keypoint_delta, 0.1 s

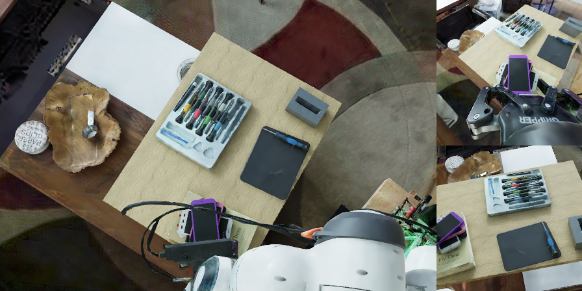R -28 1310 80, -7 76 64, 99 0 10, 88. Camera 1643, 0 97 24, 100 0 0

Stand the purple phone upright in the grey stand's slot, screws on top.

R499512506500501500500502500
